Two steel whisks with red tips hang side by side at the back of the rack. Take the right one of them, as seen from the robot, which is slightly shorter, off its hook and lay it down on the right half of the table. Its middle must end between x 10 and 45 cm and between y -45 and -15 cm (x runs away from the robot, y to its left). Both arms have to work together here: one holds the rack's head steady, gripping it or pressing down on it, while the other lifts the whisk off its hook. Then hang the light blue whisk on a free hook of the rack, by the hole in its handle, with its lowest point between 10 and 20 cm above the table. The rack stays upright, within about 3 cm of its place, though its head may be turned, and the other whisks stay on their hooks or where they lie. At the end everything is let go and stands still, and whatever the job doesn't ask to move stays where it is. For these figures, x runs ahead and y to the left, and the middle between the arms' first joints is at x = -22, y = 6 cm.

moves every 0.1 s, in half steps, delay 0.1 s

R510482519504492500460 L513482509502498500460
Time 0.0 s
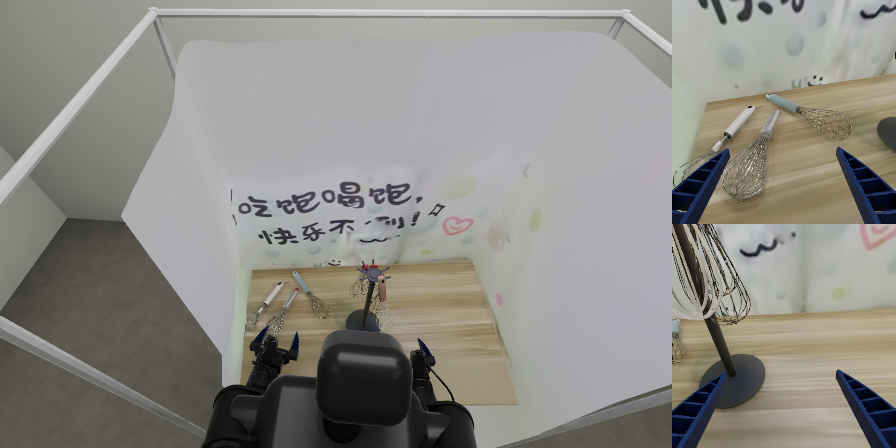C552 R565802360491527596600505508102e576753231 L458805369520526594598498479102e436759243

R520464536508484499460 L528466519504496498460
R536436563514474497460 L555436533506496497460
R544422580516466496463 L568418542508494497460
R536412583518458496475 L583406546510496495460
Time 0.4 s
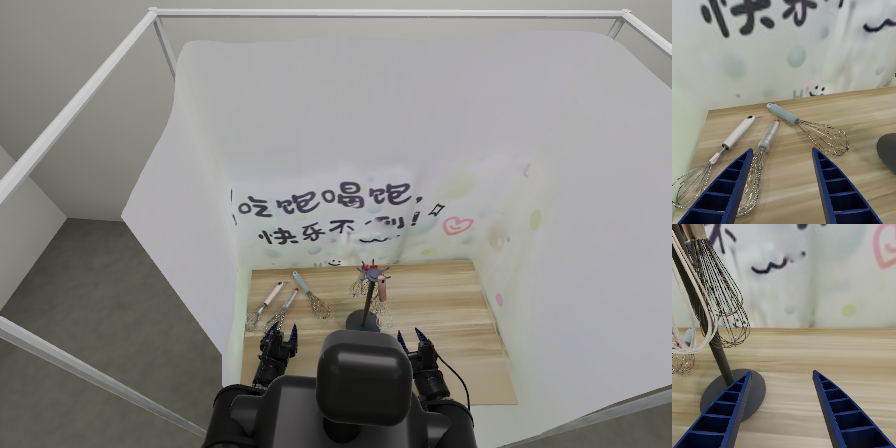C552 R569794368477521595597505522051e588752238 L463797374516524596599498485048e432761247

R521410574516456496490 L581408546510496495460
R499418554512454499500 L583404544508498495475
R476426539510452501500 L582402540506500495493
R463434528506454501500 L582398532502508498500e507526596
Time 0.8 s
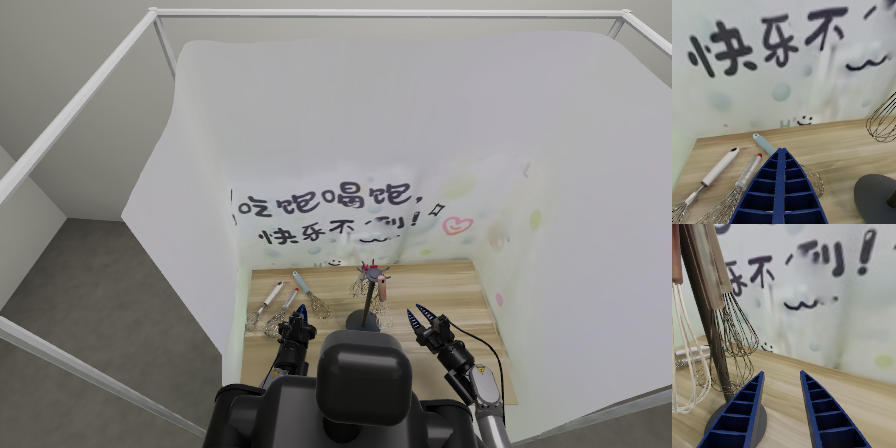C552 R570777380447512584584502554034e605750256 L479779383513520597599497488000e433767261

R458434526506454501500 L583396524500512500500e504520608
R454436523506454501500 L584392516498520502500
R454438523504454502500 L585394510494524503500
R464450518504464502500 L583390504492530503500
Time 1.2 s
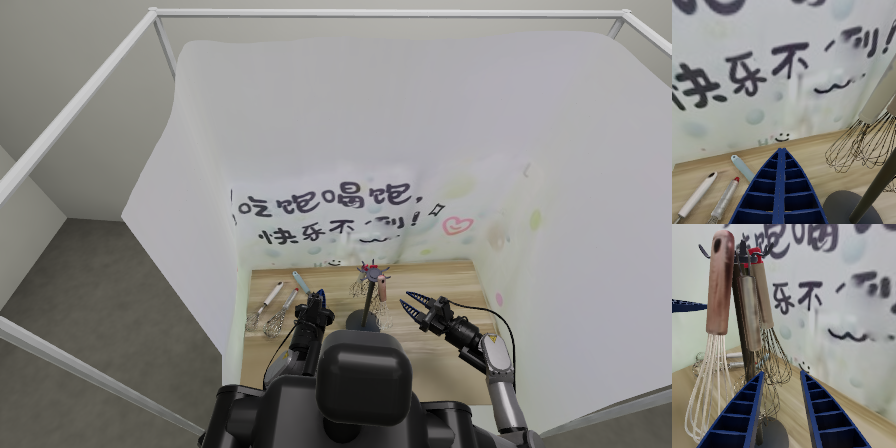C552 R560765384421508561561501579034e612746274 L495760387522524595598498478000e436770282

R475462516504474502500 L580390498488534505500e529474654
R487484509502486500500 L576386497488534505500e538452667
R497492506 L578382496491534507500
L581404482491532507500
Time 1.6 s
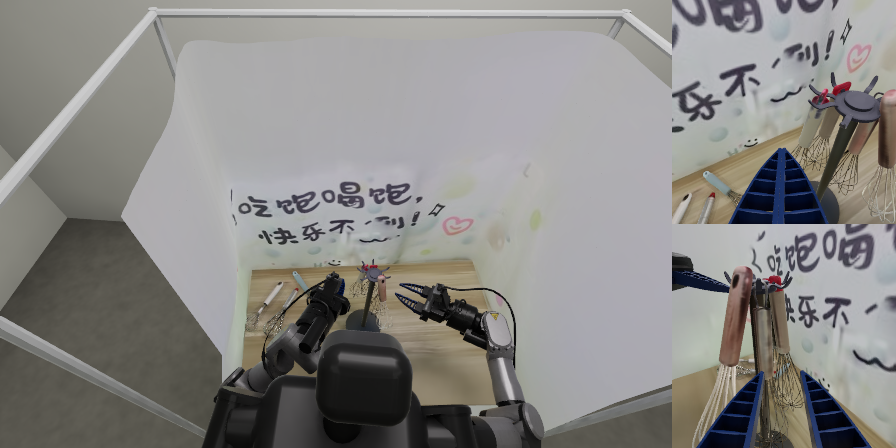C552 R556758386413507548548500588034e613744287 L512741386542536583590498455000e443764311

L583424470489530507500e555416611
L565474462491518507500e525440572
L542508462499504508500
L521522472499502506500
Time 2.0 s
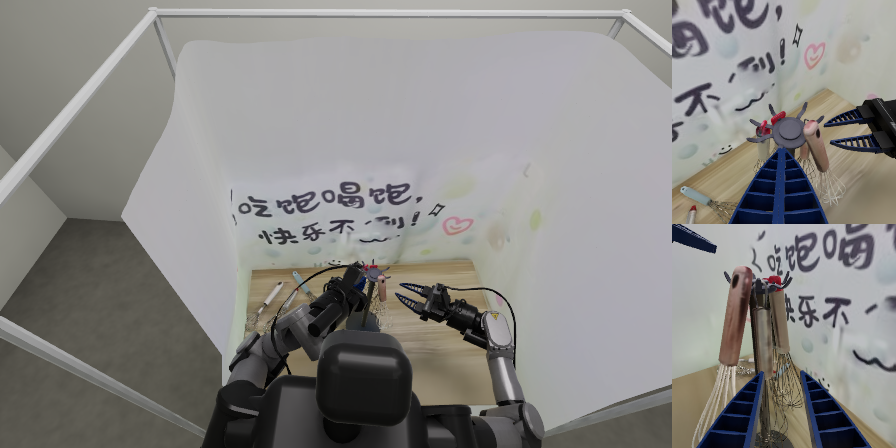C552 R556758386413507548548500588034e613744287 L526731379553544573581498442000e452752330

L511506487e497494506
Le493492509
hold
hold
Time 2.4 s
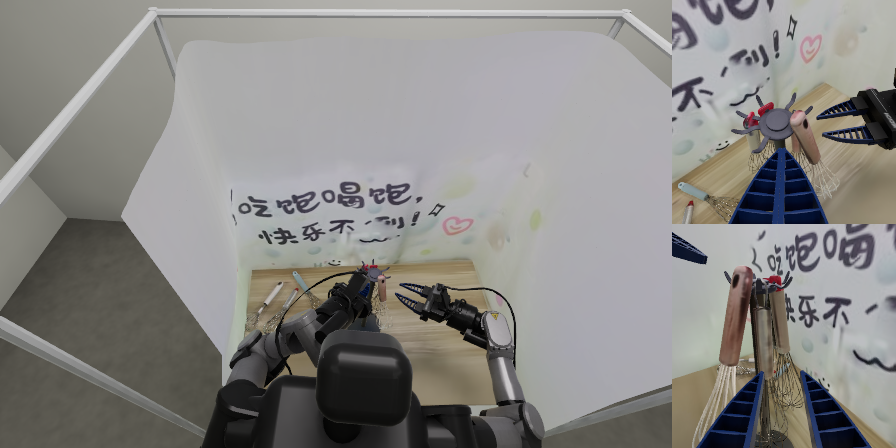C552 R556758386412507548548500588034e613743287 L528733377553545572581499441000e452752330

hold
L499518508
L500538516
L488538523e452498499
L480522526e451484511
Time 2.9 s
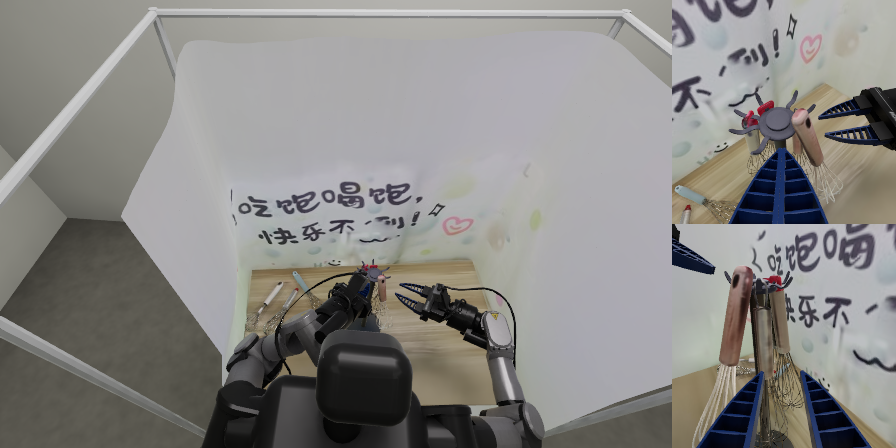C552 R556758386412507548548500588034e613743287 L528737379553545572581499441000e449753328

L477506532
L477502532
L481502534
L486502538
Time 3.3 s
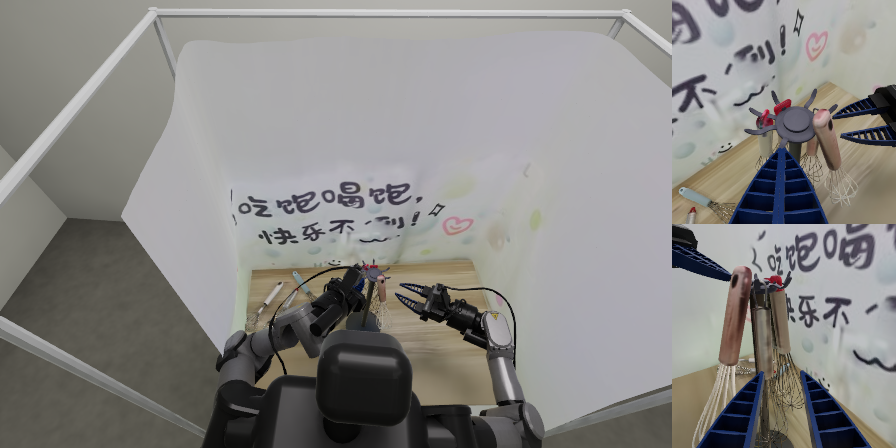C552 R556758386412507548548500588034e613743287 L525738384554545572580499440000e442751330

L492502539e485484512
L496502539e489484513
L501502536
L505502534
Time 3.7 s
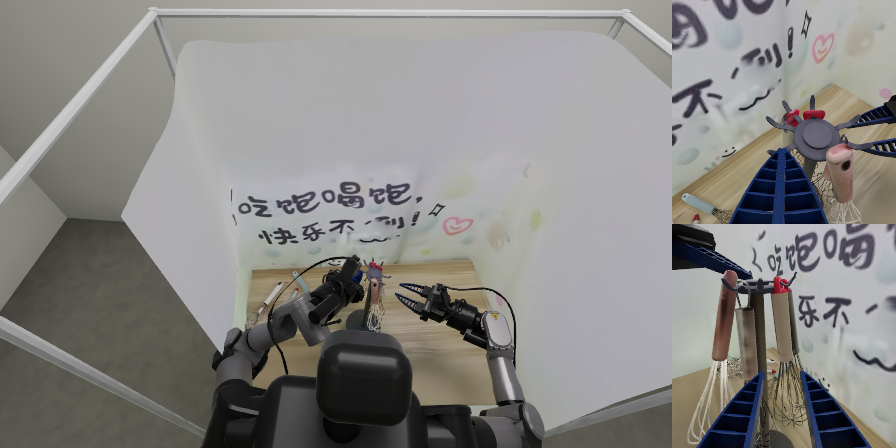C552 R556758386412507548548500588034e613743287 L524738391553545572580499441000e439749331

L507500525
L510498517
L504484502
L497470490
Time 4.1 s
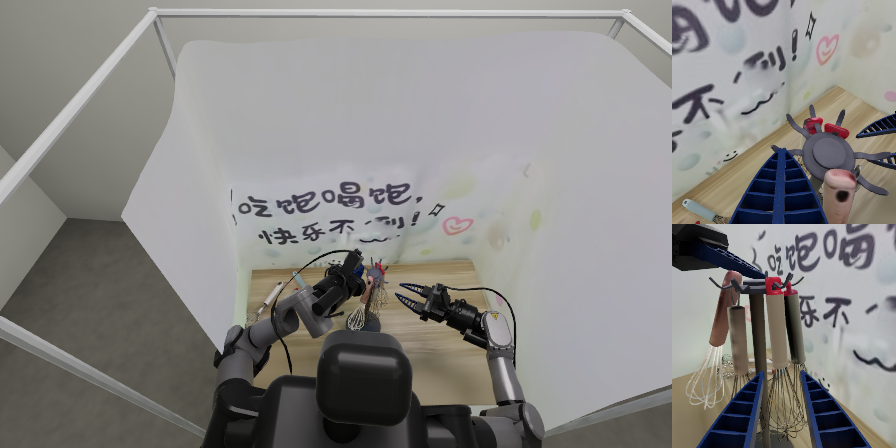C552 R556758386412507548548500588034e613743287 L525738395553546572581500441000e441747333

L521470486
L543480486
L541496488
L525504493
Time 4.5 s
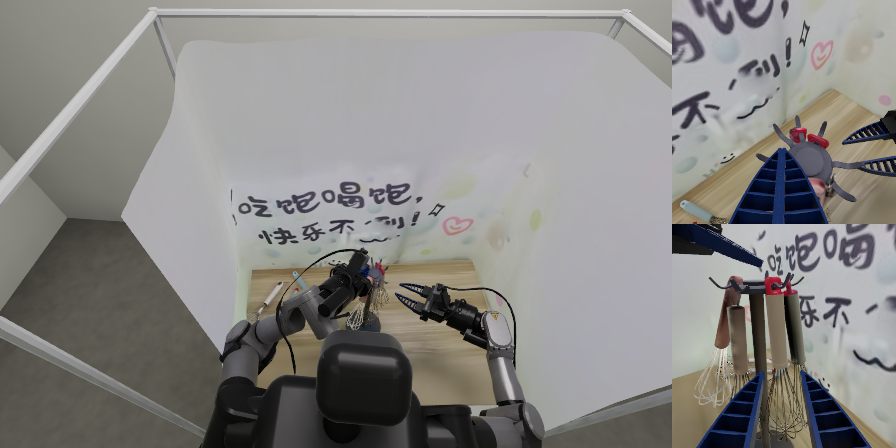C552 R556758386412507548548500588034e613743287 L530734393553545572581500441000e445745335

L510514497e496494504
L504520500e488496501
L498520502
L498518500
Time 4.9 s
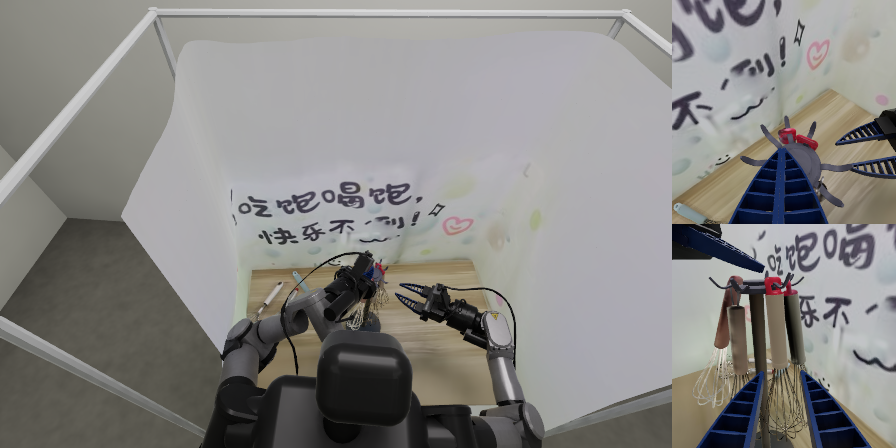C552 R556758386412507548548500588034e613743287 L532736392553545572581500441000e446745336

L498514500
L498510502
L498508500
L498508500
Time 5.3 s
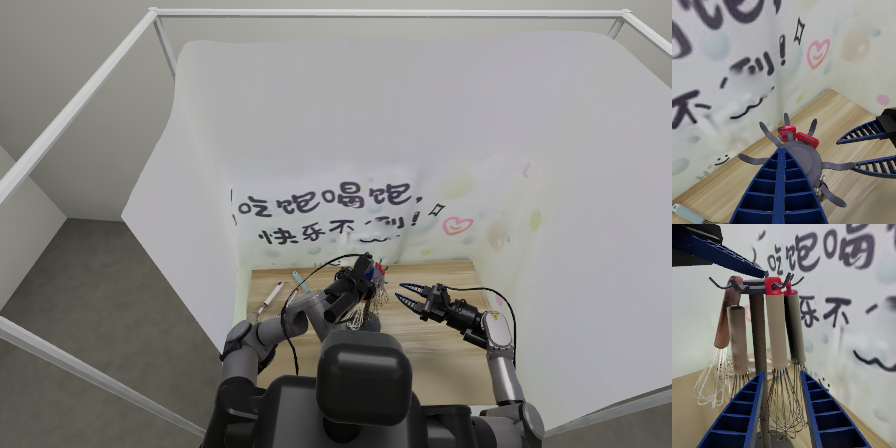C552 R556758386412507548548500588034e613744287 L532737392553544572581499441000e445746335

L498508500
L498508500
L498508500
L498508500
L498508500
L498508500
L498508500
L498508500
L498508500
L498508500
L498508500
R481502508 L498508500
R461502516500498500500 L498508500
R448500519 L498508500
R450500521 L498508500
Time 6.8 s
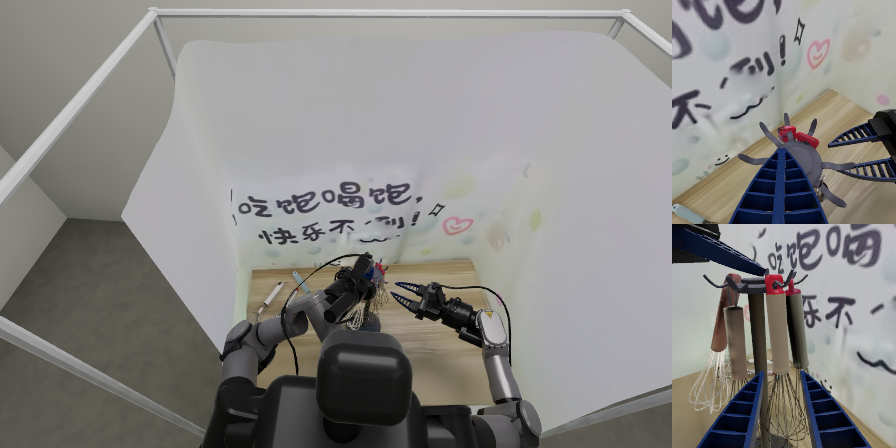C552 R551759388412507548548500588034e612744289 L532737392553544572581499441000e445746335

R456500518 L498508500
R464500518 L498508500
R471498515 L498508500
R475500512 L498508500
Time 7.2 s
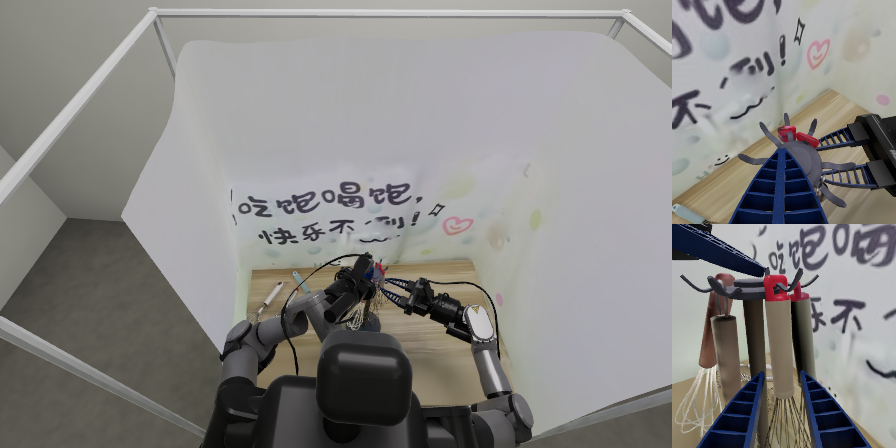C552 R543759391412507547547499588034e609746292 L532737392553544572581499441000e445746335

R487500507 L498508500
R494498503 L498508500
R498498502500498500466 L498508500
R500500502500498500466 L498508500
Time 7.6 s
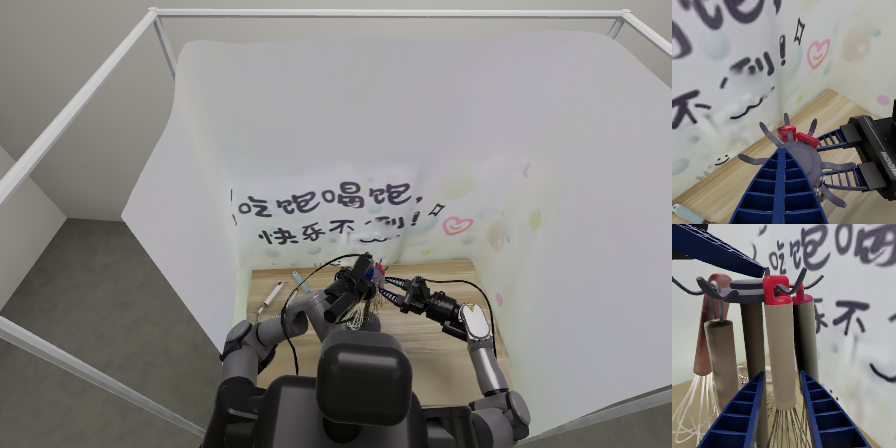C552 R541759392412507547547499588027e608746294 L532737392553544572581499441000e445746335

R500500502500500500480 L498508500
R500500502498502502484 L498508500
R500500500498500500484 L498508500
R500500500500500500483 L498508500
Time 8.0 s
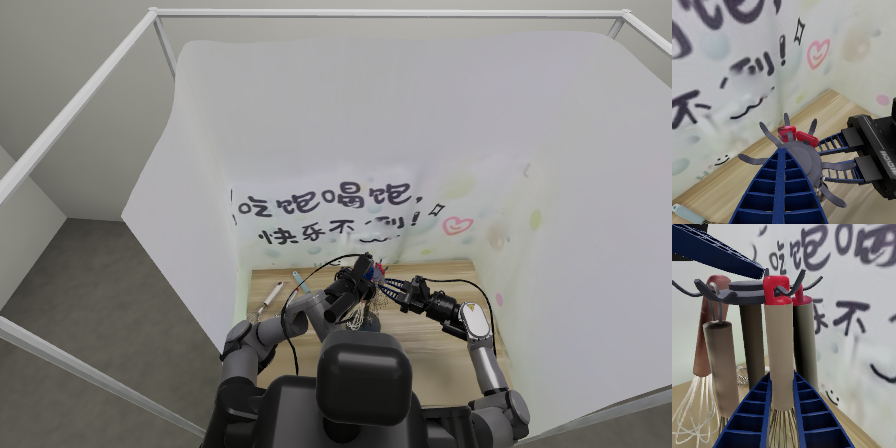C552 R541759392412507547547500588018e608746294 L532737392553544572581499441000e445746335

R511498505505500491490 L498508500
R521496512508500483490 L498508500
R532494517511500473490 L498508500
R534492517515500470490 L498508500
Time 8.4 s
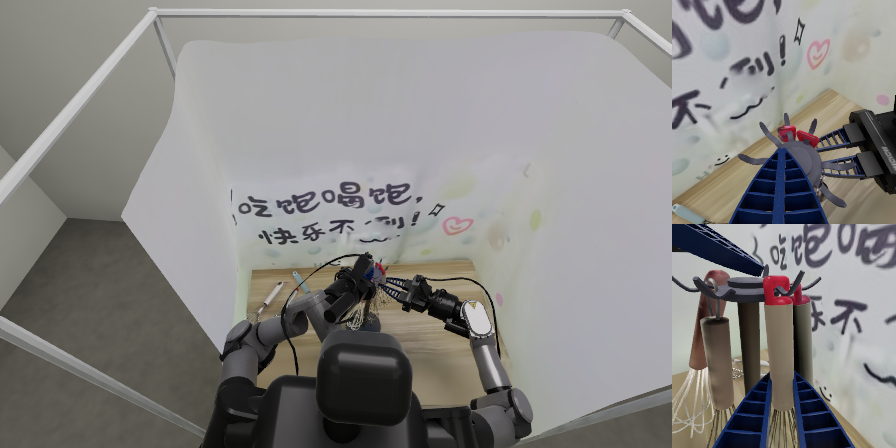C552 R544759394412512547546493588018e610744295 L532737392553544572581499441000e445746335

R532488515515500470490 L498508500
R530482515515500470490 L498508500
R525476514514500475490 L498508500
R521476512512500477490 L498508500
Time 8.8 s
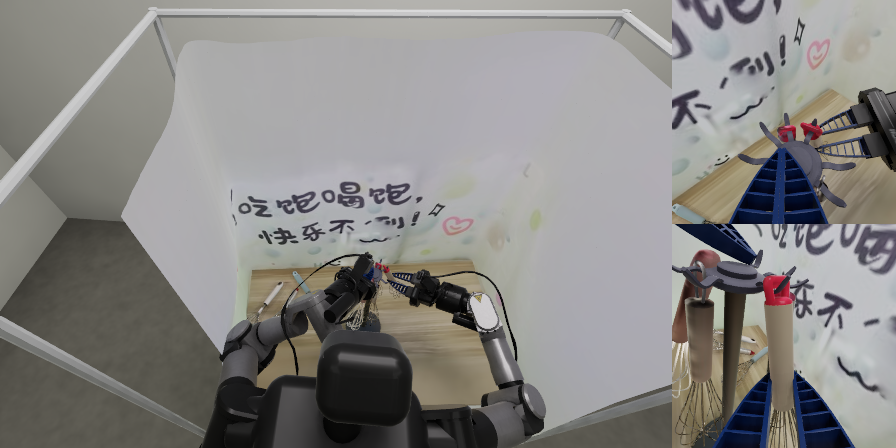C552 R550757397417526549543474587018e615737296 L532737392553544572581499441000e445746335

R517476508508500483490 L496508500
R513474507507500489490 L496508500
R513474509504500496490 L498508500
R515472511 L498508500
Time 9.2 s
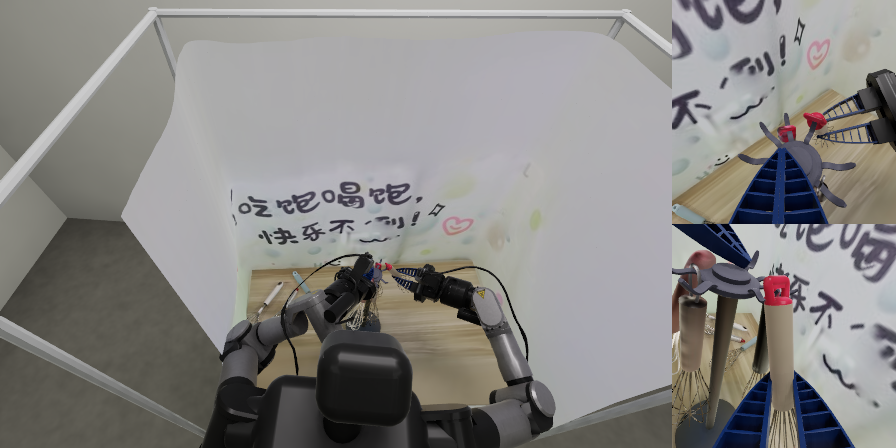C552 R554753398420532550539465585018e618732297 L532737392553544572581500441000e445746335

R523474512 L498508500
R527478513 L498508500
R517486510 L498508500
R507492505 L498508500
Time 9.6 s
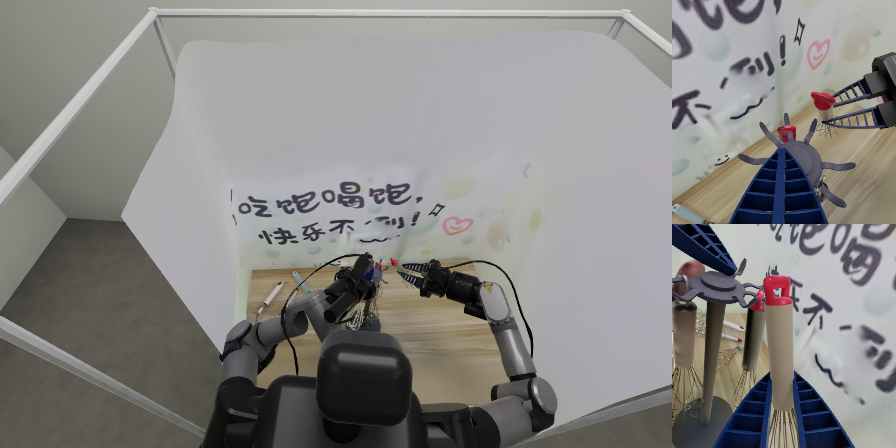C552 R558750400420532550539465585018e618730299 L532737392553544572581500441000e445746335

R500496500 L498508500
R500496502 L498508500
R500496502 L498508500
R500496500 L498508500
L498508500
L498508500
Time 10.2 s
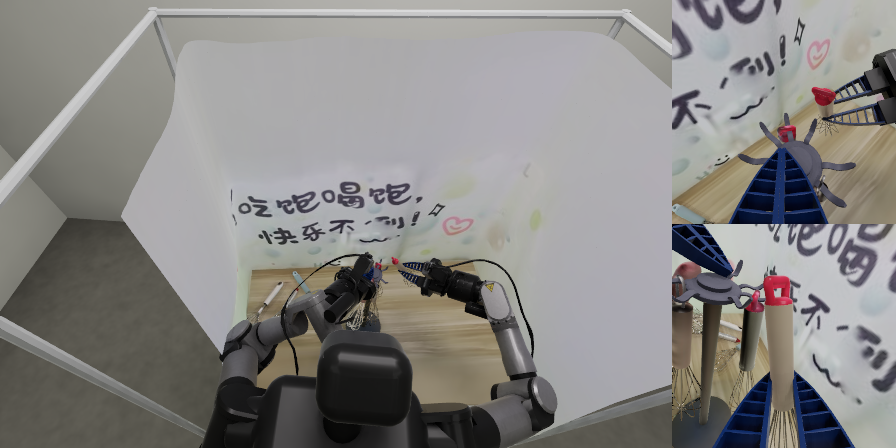C552 R558749401420532551540465585018e618729299 L532737392553544572581500441000e445745335

L498508500
L498508500
L498508500
L498508500
L498508500
R527508509498500496490 L498498500
R554516517495500492490 L498488500
R562550498484504479490 L493480495
R557582470473508466490 L491472489
R554598453470506461490 L467478473
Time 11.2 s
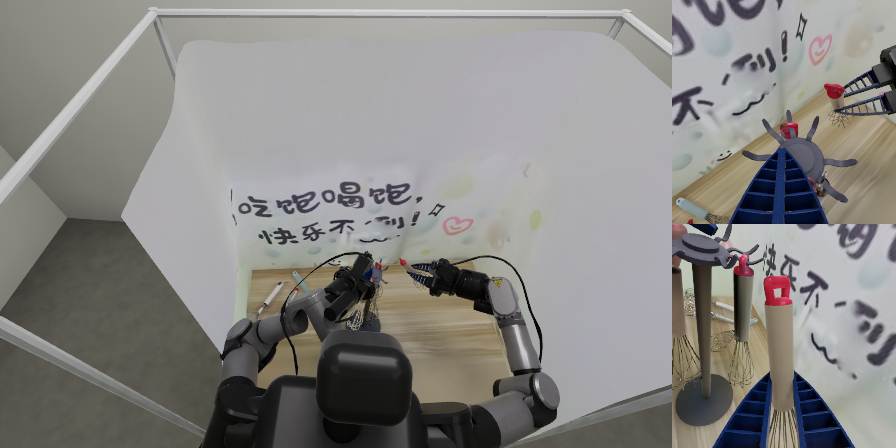C552 R568756401425544549538468587018e619725301 L531736391552547572581500441000e445745335

R553598451470504461490 L440492464
R553600451468506461490 L451512469e444510481
R554596453470506461490 L473522474e458508482
R552594453470504461490 L494532484
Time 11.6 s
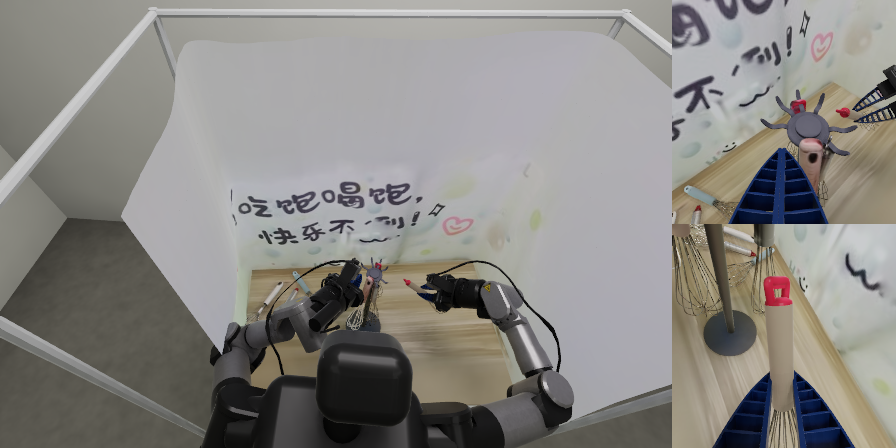C552 R580776391444573539535478591018e623719299 L522737385552546572581499441000e437746333

R552592453470504461490 L506536495
R550592455470504463490 L520524496
R550592453470504463490 L528512495
R550594453468506463490 L535500489
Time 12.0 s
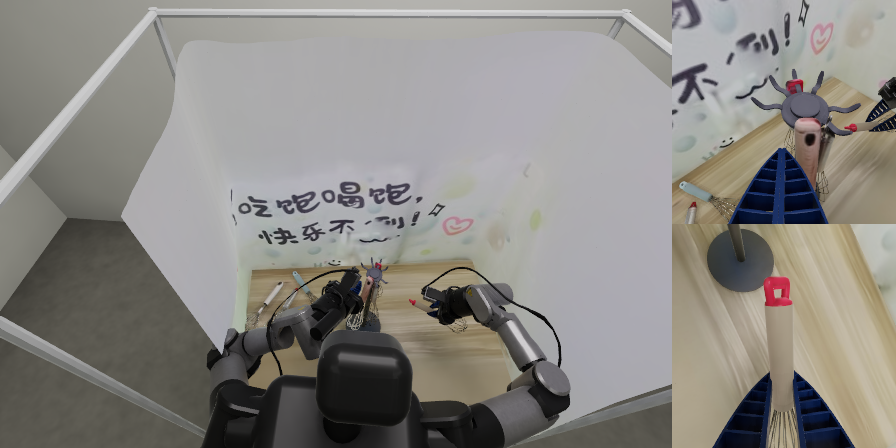C552 R591796381469592523535488593018e621718303 L524744384552546572581500441000e436749330

R550592455468506463490 L535496485
R534596460475504466490 L537492484
R517598466479502470490 L539492488
R493598473484500477490 L540492494
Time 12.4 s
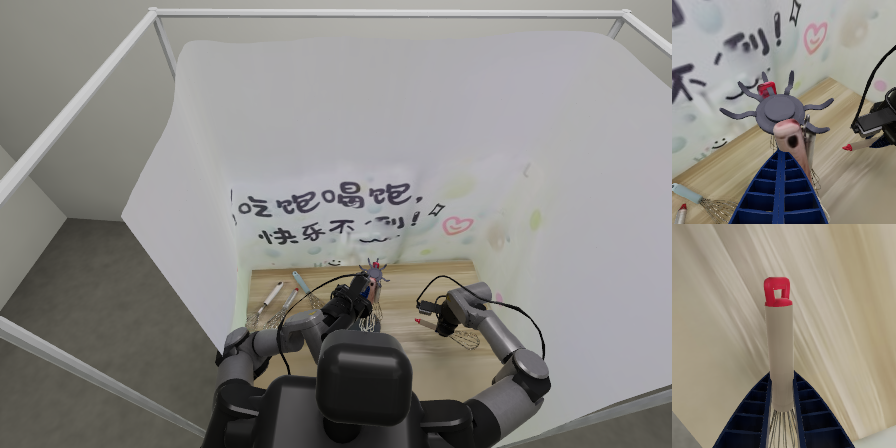C552 R601815373495600505537498593018e615723310 L530744381552546572581500442000e442750331

R478594484490500483490e449538537 L538492498
R479570490495500490490e461524528 L536492500e526482518
R491548493495498492490 L534492503e522478520
R500536498 L529492505
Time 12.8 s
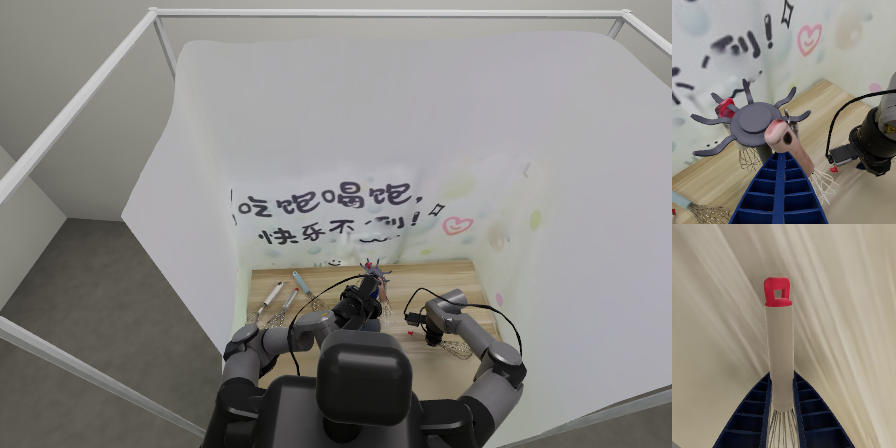C552 R597831370505600498537500593018e607730316 L537744381552546572581499442000e448748333

R498532500 L523492506
R502518500 L515490505
R502506498 L508490501
R502502498 L504490500
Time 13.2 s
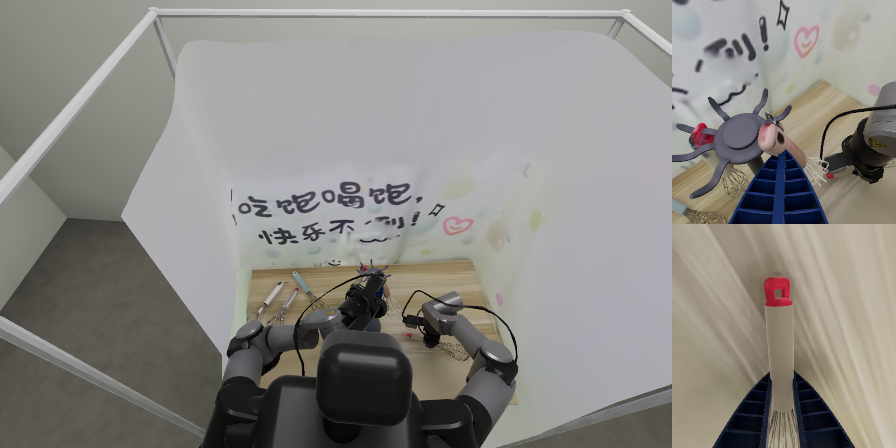C552 R597836370506600498537500593018e604733317 L540745382552546572581500441000e450747334

R502502498 L504492500
L504492500
L504492500
L502492500
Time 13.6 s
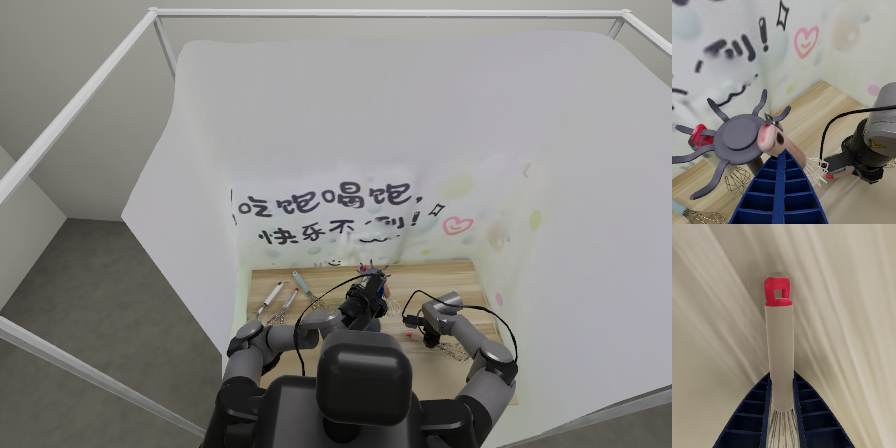C552 R597836370506600498537500593018e604733317 L540744382552546572581500441000e450747334

L502494500
L502496500
hold
hold
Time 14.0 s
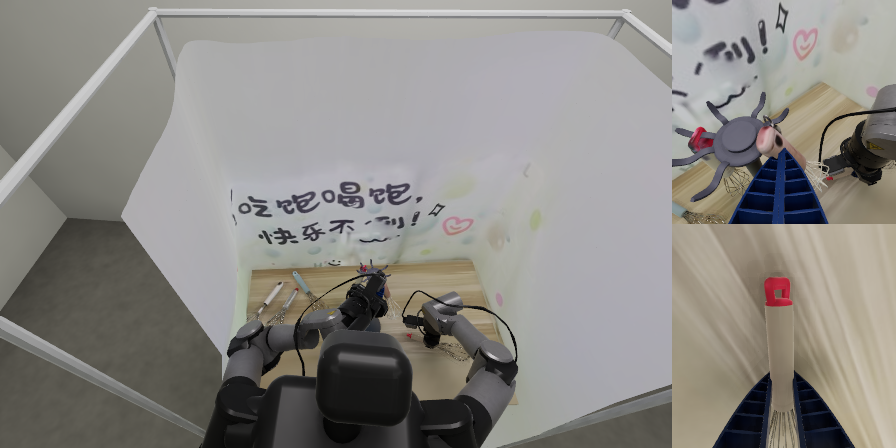C552 R597836370506600498537500593018e603733317 L541744382553545572581500441000e450747334

hold
R500502500500500500526 L484514479
R500502500500500500526 L468528459
R500500500500500500521 L449558467496488498500
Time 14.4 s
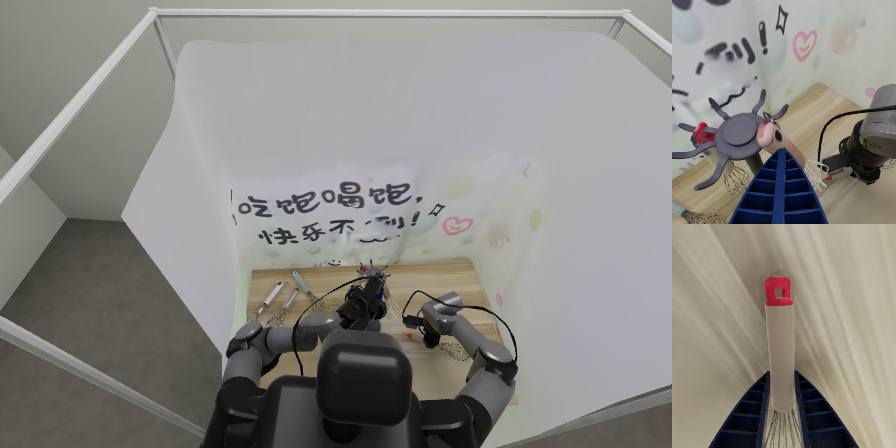C552 R597837369506600497537500593030e603733317 L539744379553544572581499441000e448748333

R500498502500500500505 L440574486493476495500
R502472502 L435592512489464493500
R504448502 L435596530487458489500
R515426505 L435600538487456489500
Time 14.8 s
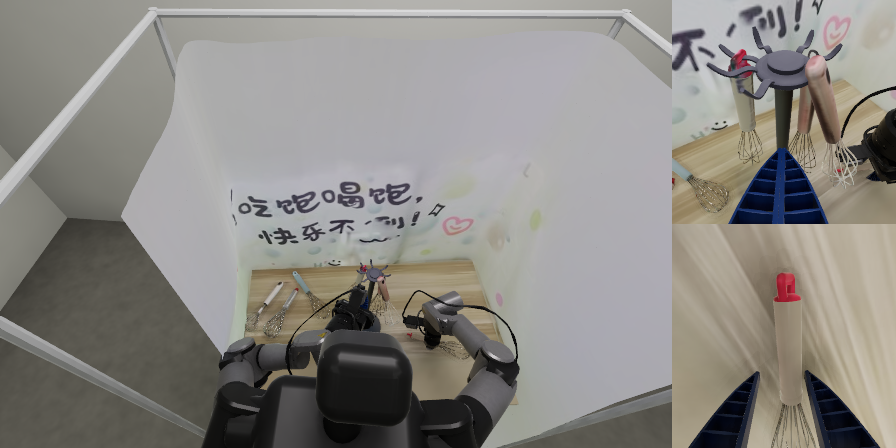C552 R598834369507600497537501593043e605731316 L527758379540545580591491459000e442756324

R522418504 L437598536487456489500
R528424503 L435596536487456489500
R526436503e529448493 L435596538489456489500
R514464503e518462498 L434596541489454489500
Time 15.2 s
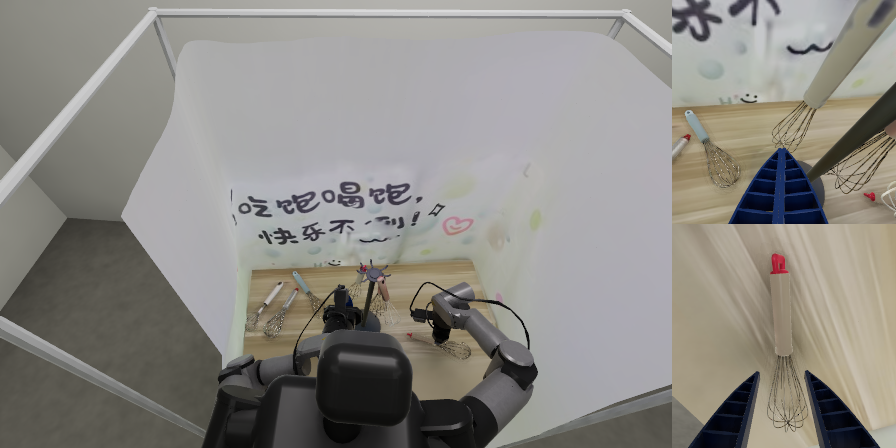C552 R602819369506600497537501593043e612724314 L514776388518548586598480491000e442763315

R509486505 L434596541487454489500
L430596545483458488535
L424596550481462486535
L419594552479468486524
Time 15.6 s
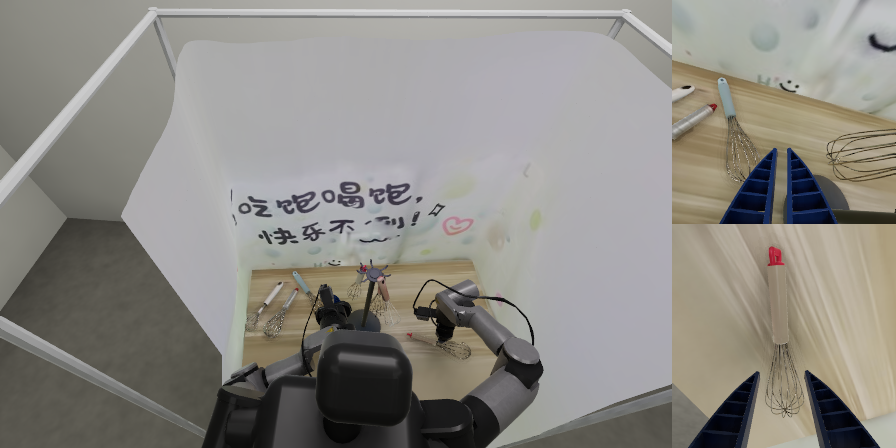C552 R604816369507600497537500593043e613720314 L500795397497556583593471524019e446765311

L419592554477472486505e491484529
Re502484504 L417584558475476486500e486476542
Re503482506 L416576562477478488500
R506498501 L430560549481482492500
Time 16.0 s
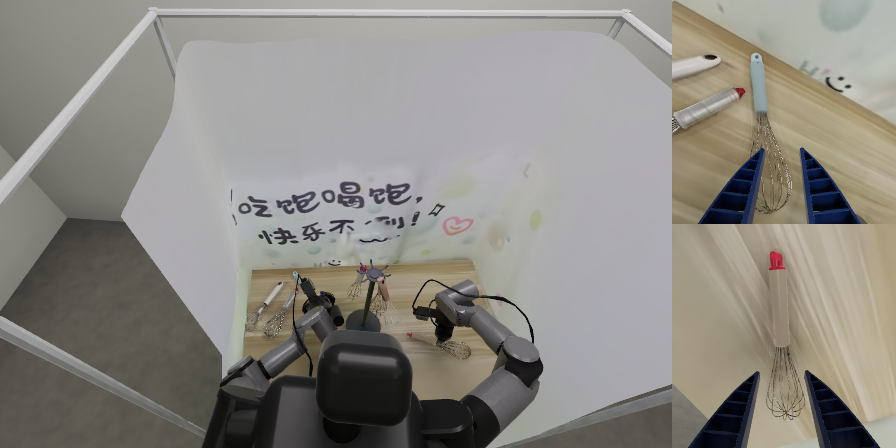C552 R603816369506600497537500593043e613719315 L485814408489570570583467546034e445763315

L447546535485488493500
L474522519494494497500
L486508505
hold
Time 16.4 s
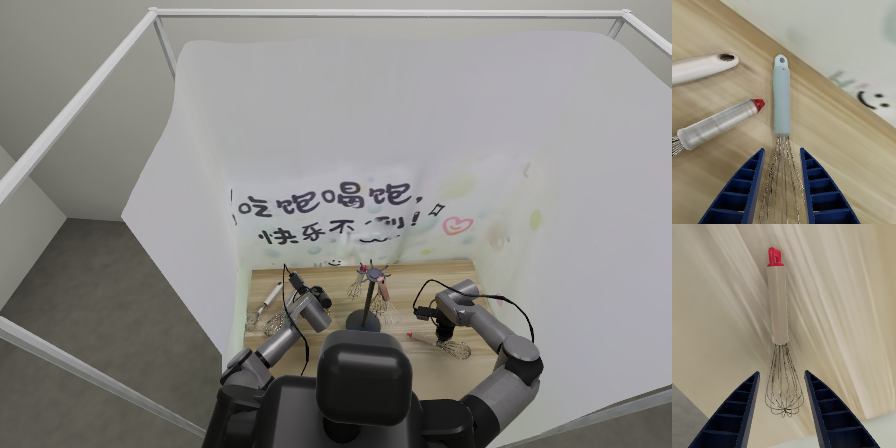C552 R604816369507600497537500593043e613718315 L477821415487576563577467554034e445760320

Le495494507
Le495494507
L494502501
L496502500
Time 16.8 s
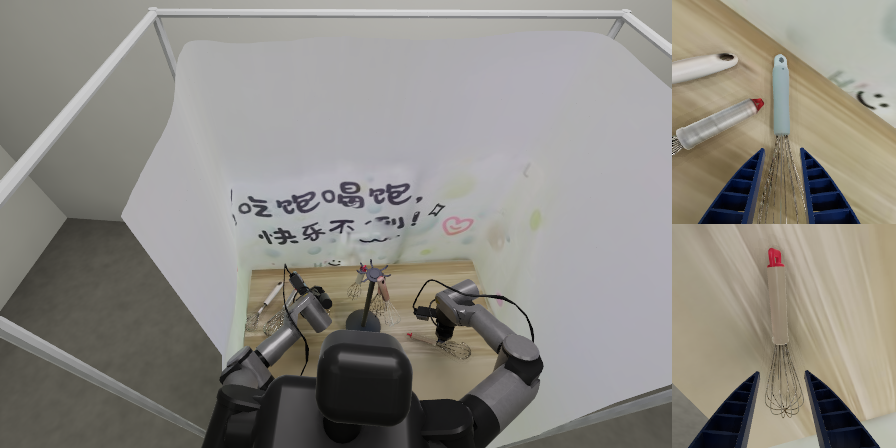C552 R604816369506600497537500593043e613718315 L477821415488576564577467554034e445759320

hold
hold
hold
hold
hold
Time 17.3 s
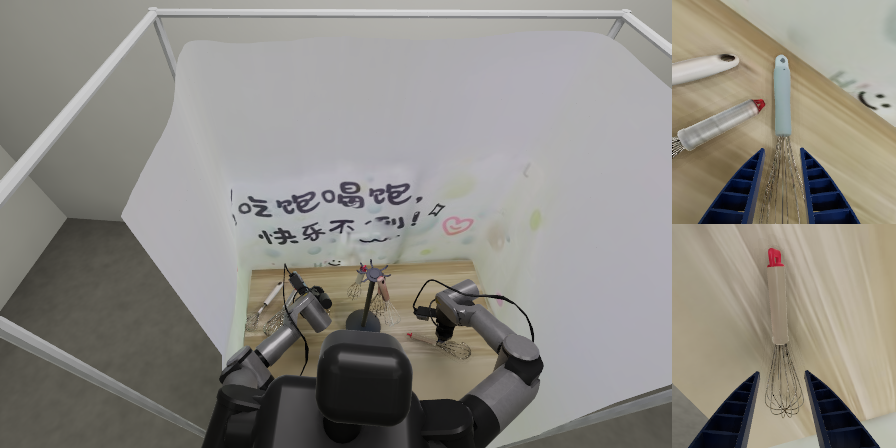C552 R604816369506600497537500593043e613717315 L476822415487576563577468554034e445759321

L497518514
L493536529
L493546535
L496546539
L497540532
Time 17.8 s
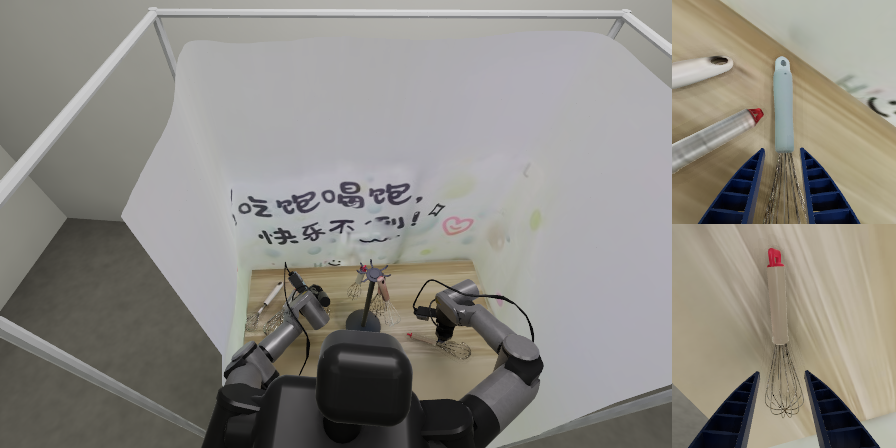C552 R604816369506600497537500593043e613717315 L475829420487576563578468554034e449757324

L499532528
L500524522
L500518518
L501510510e518480516
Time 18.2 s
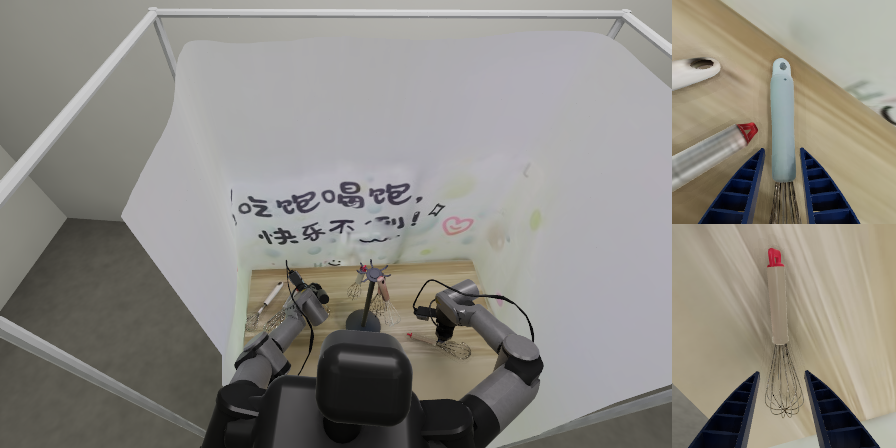C552 R604816369506600497537500593043e613717315 L473836426487576563578468554034e457752329

L504502502
L502496502500502502466
L500498500500500500466
L502498502500500500480
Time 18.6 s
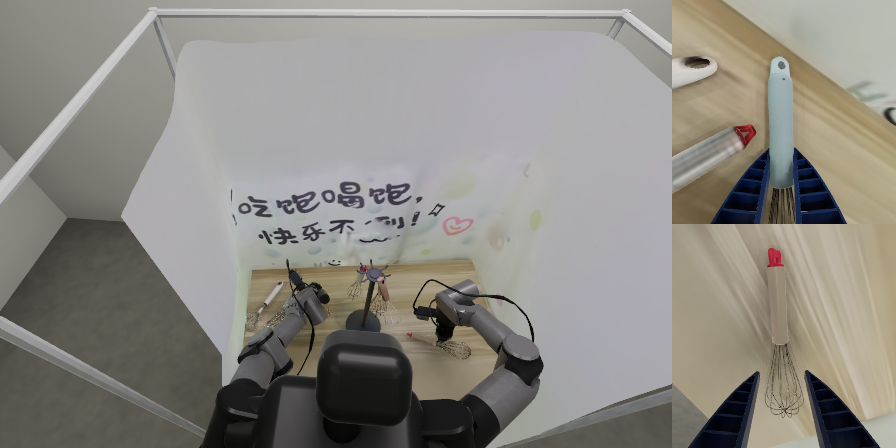C552 R604816369506600497537500593043e613717315 L474836426487576563577468555019e458750331

L502500500500502500481
L504500500500502500481
L503472490
L502442482
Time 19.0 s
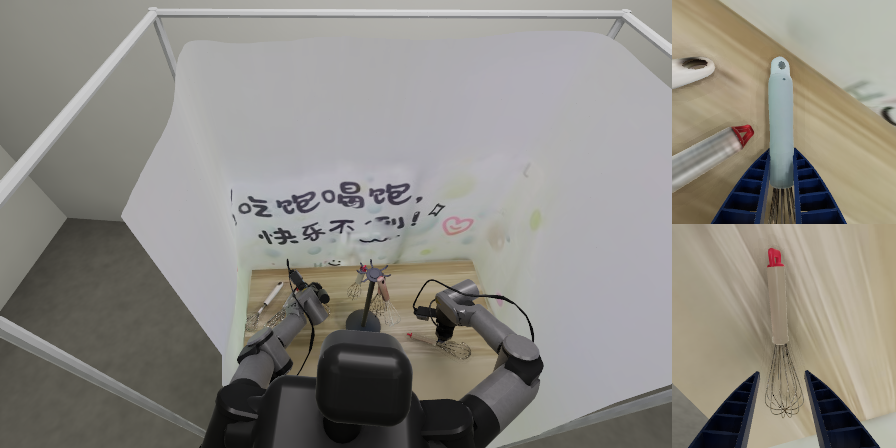C552 R604816369506600497537500593043e613717315 L474835426487577563578468555019e456751330

L518426478514510495490
L532422477525518490490
L539432470531524489490
L545434471535528487490
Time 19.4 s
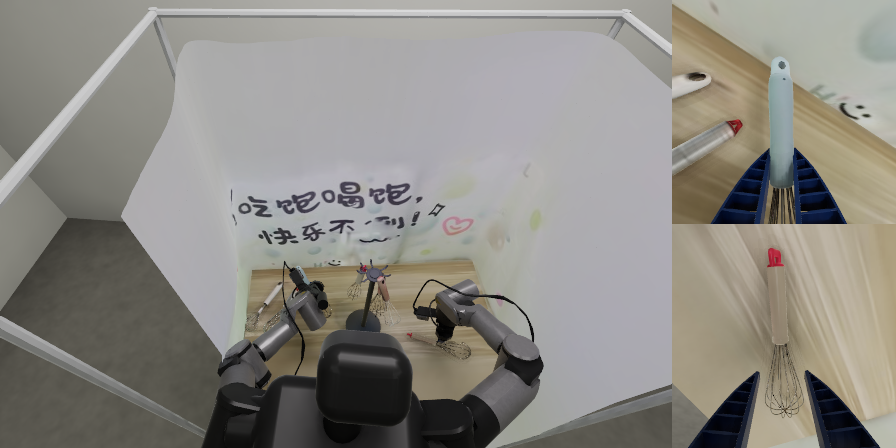C552 R604816369506600497537500593043e613717315 L479820423496568573580459543019e441757323

L547438469537530486490
L545436471537528488490
L547436471537528488490
L547434471537528486490
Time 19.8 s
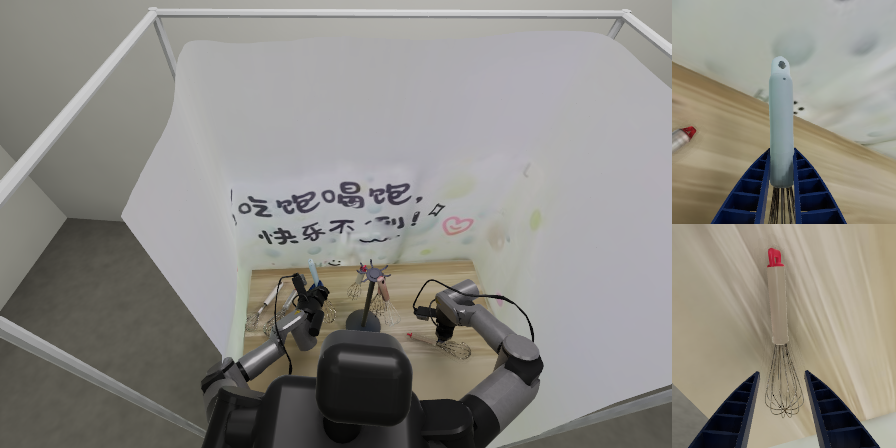C552 R604816369506600497537500593043e613717315 L489805418519545587581443512019e431761311

L543436468535528489490
L539434466535530491490
L532432453535532493490
L526432439534532497490e502522419
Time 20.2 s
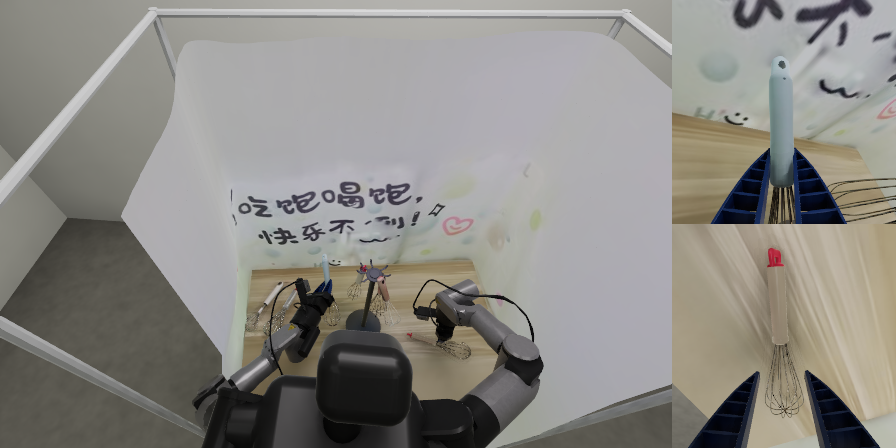C552 R604816369506600497537500593043e613717315 L499790411542518589575438477019e427765300

L516434420530532501490
L507430409531532505490
L502432399531534511490
L498432396531534511490
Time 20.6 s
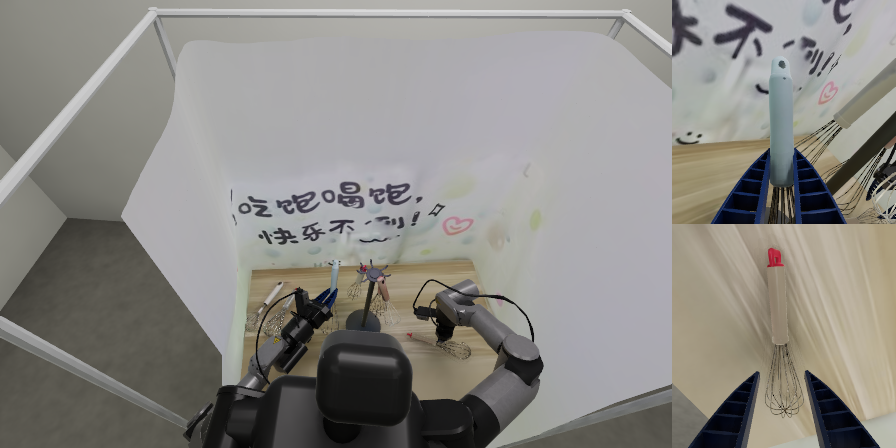C552 R604816369506600497537500593043e613717315 L504776393564499577566449445019e424766285

L498432396529534511490
L498432396529534511490
L507436423531534509490
L511442451533534505490
